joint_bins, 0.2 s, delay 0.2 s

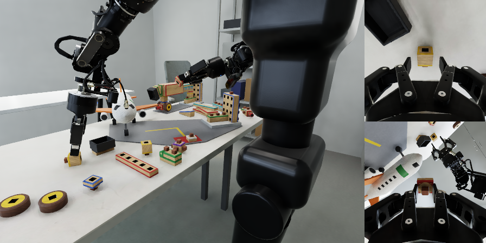R joints 36 -33 23 109 88 0 11, 360 4 223, 53 80 -29, -59 59 55, 31. L joints -81 6 83 -33 116 17 -37, 453 374 48, 13 23 -97, -88 48 0, 56. Camera -131 587 296, 62 -73 -29, -77 -64 0

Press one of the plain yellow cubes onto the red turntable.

128 128 128 128 128 128 128 0 135 127 127 139 127 129 125 167
